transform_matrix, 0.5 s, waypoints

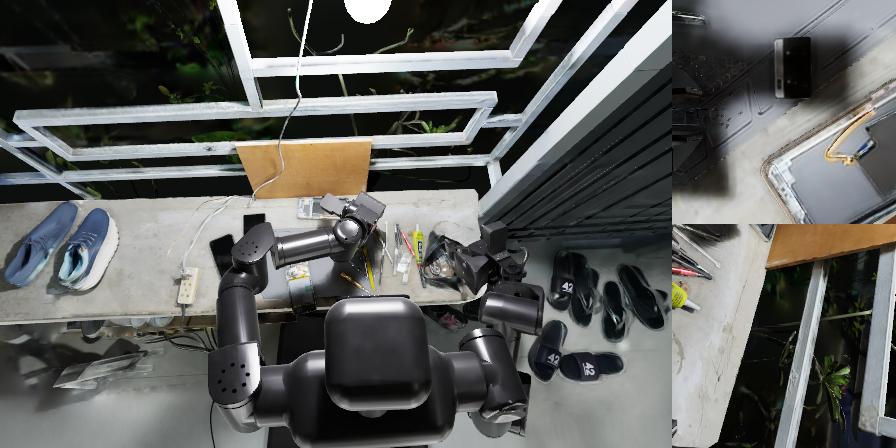R 362 -321 184, 78 25 -57, 30 -95 0, 105. L 417 -39 17, 1 1 -100, 79 -62 0, 26. Camera 68 53 1216, 32 -2 -95, -7 -100 0
right matrix: 0.541 0.302 0.785 0.362 0.171 -0.953 0.249 -0.321 0.823 0.000 -0.568 0.184; gripper: 0.105
left matrix: 0.615 0.788 0.006 0.417 0.788 -0.615 0.008 -0.039 0.010 -0.001 -1.000 0.017; gripper: 0.026

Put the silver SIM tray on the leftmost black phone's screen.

left matrix: 0.615 0.788 0.001 0.417 0.788 -0.615 0.003 -0.039 0.003 -0.001 -1.000 0.011; gripper: 0.025
